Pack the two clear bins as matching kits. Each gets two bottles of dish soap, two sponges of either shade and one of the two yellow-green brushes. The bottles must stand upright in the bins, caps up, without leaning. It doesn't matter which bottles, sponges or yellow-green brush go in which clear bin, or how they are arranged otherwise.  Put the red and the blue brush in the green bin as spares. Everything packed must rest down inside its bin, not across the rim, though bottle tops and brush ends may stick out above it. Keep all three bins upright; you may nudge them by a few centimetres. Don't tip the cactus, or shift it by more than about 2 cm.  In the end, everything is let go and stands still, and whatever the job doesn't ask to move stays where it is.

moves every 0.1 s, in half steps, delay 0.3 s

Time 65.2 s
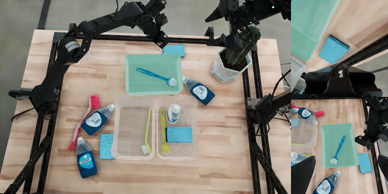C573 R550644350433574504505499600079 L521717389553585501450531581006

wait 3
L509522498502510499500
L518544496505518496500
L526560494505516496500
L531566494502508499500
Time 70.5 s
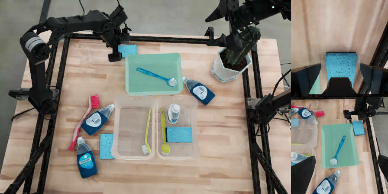C573 R550644350433574504505499600079 L471731383522598500492502600079

L498502501500500500460
L500500500500500500460
L500500500500498500460
hold
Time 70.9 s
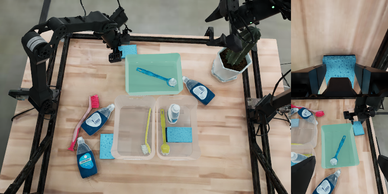C573 R550644350433574504505499600079 L470732384522598500492502600054

hold
hold
hold
hold
hold
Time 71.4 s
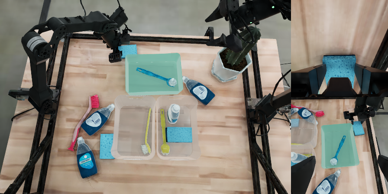C573 R550644350433574504505499600079 L470732383522598500492502600054

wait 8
L500468500
L497434500502502499490
L502410496501506494490
L504408489499508493490
L510418461501522492490
L513430433504534492490
L517446405508546494490
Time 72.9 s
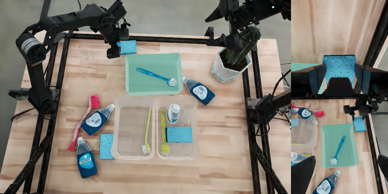C573 R550644350433574504505499600079 L471717383524597499494502600054

L516454388509550498490
L516462382511554501490
L515468381511554504490
L514474382509556505490
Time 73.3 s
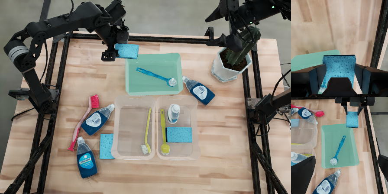C573 R550644350433574504505499600079 L474705366528596496523498597054

L514478382508556507490
L514484382507558509490
L515488384509558511490
L518496384507558512490
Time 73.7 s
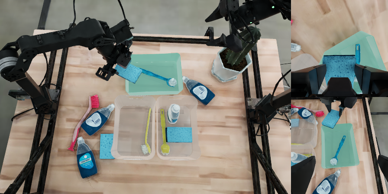C573 R550644350433574504505499600079 L478700341522597492559494581054

L520502384508558514490
L523510385510558515490
L525514386511556517490
L527516386508556517490
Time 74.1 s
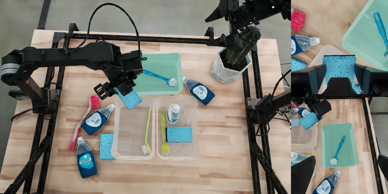C573 R550644350433574504505499600079 L481698317510599490586496551054

L527516386507556515490
L522512406507546509490
L517508428507538505490
L510502464503520500490
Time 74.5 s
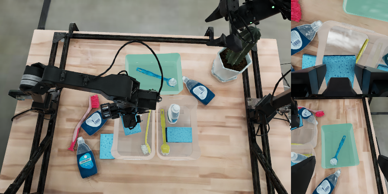C573 R550644350433574504505499600079 L487702294496600495599505513054

L504500489500506500490
hold
hold
hold
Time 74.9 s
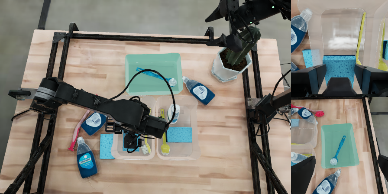C573 R550644350433574504505499600079 L489703285493600499600507496054

hold
L497524500
L497550500
L497572500
L499576498
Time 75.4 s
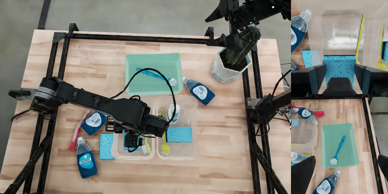C573 R550644350433574504505499600079 L489704285493600499600507497054

L497574500
L496570498
L496552501
L497536500
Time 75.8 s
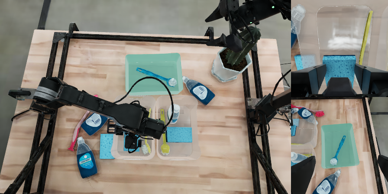C573 R550644350433574504505499600079 L488719285493600499600507497054

L499516498500500500519
L499506498500500500519
L500500500500500500517
hold
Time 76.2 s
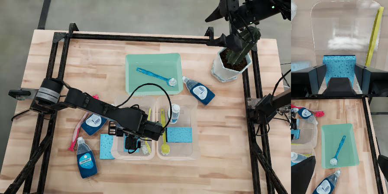C573 R550644350433574504505499600079 L487727285493600499600507497055

hold
hold
hold
hold
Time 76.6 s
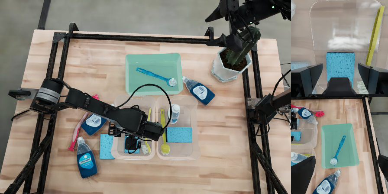C573 R550644350433574504505499600079 L487727285493600499600507497072

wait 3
R486500486500494500500 L498474501
R470500472501488502500 L497446500500502500500
R447500450504472499500 L486418496498514497500
R433498438507462499500 L474406490497524492500
R438498442502470499500 L451422480499540493495
R451498455496484501500 L433444477505550493495
R474498474496494501500 L422474475507562489480
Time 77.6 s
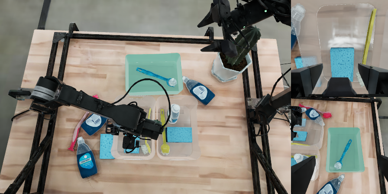C573 R540645341433574494488497599079 L485713284495600498599504489072

R491498492 L422490475508568484483
L426506474507572479475
L430514473508572478484
L443530466514570482491
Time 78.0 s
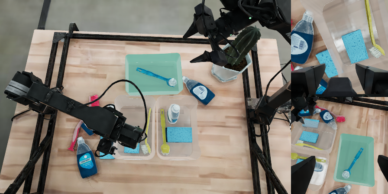C573 R534644335434574488481499598079 L470705278503600501587498450052

L454540458518566484500
L473544460520548489500
L487544467522532493500
L495526484513514497500
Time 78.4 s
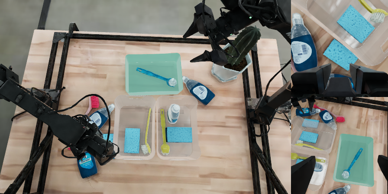C573 R534644336434574488481499598079 L457710272517598504552494415037

L498510494504504499500
hold
hold
hold
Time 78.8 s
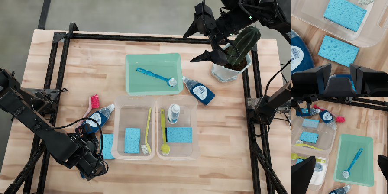C573 R534644336434574488481499598079 L456716268521597510540501408037

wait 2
L501526502500498500500
L504550505498494501500
L505568506
L509568505
L508552504
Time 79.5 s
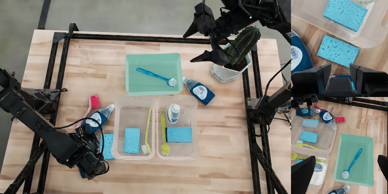C573 R534644336434574488481499598079 L456720268521597510541501409037

L507534502
L507516479500494500500
L508506458500490500500
L510500441498488501500
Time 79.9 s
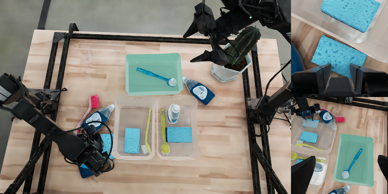C573 R534644336434574488481499598079 L457731269521597510542500409037

L510500441498488501500
L510500441500488500500
L510500439500488500500
L511500440500488500500
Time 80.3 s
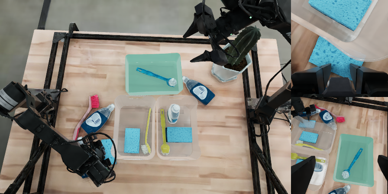C573 R534644336434574488481499598079 L460731259520597512549501413037

L510500441498486501500
L508500443498488501500
L509500444500488500500
L505500468500494500500
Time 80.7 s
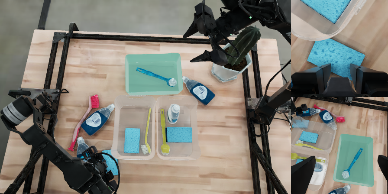C573 R534644336434574488481499598079 L462731247519597514556501417037

L503502490
hold
hold
hold
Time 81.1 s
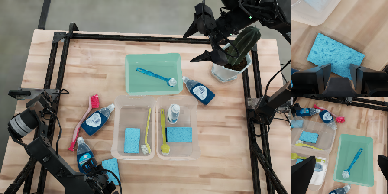C573 R534644336434574488481499598079 L463732240518597514560500420037

hold
L497484500497492502500
L498464497494484502500
L507460492486454501500
L514466492477430500500
L516478495477412506537
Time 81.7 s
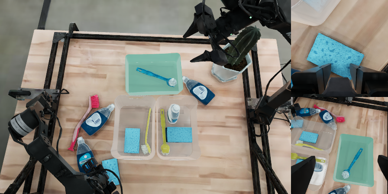C573 R534644336434574488481499598079 L463729240516598514564500423037

L515484496480406513537
L507494499484406512532
L502506503485406510513
L497510502491430507505
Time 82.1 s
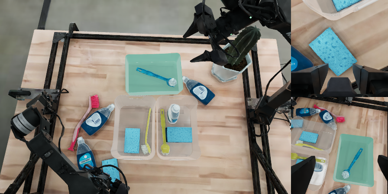C573 R534644336434574488481499598079 L467724239507599507595496470067

L495508504496452508500
L497502502499480506500
hold
hold
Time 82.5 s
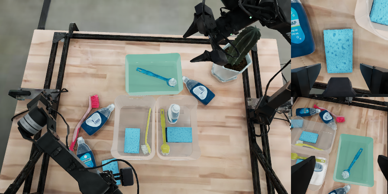C573 R534644336434574488481499598079 L467726240498600503598501520079

hold
hold
hold
L501516502506502501500
